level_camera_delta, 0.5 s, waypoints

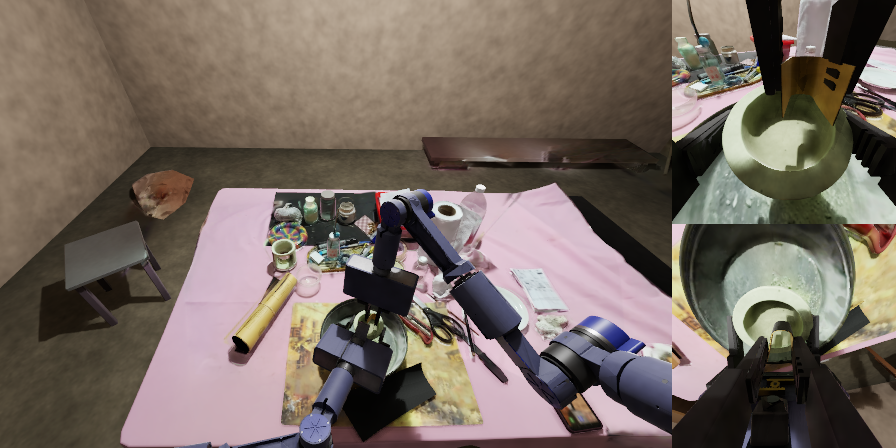R 87 619 366, -6 98 -17, 90 -1 -43, 17. L 80 660 366, 39 37 84, 91 0 -42, 71. Base. Camera 766, 0 66 75, 100 0 0

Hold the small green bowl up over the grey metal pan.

R494519507500500500495 L500500500500500500459 B500500500
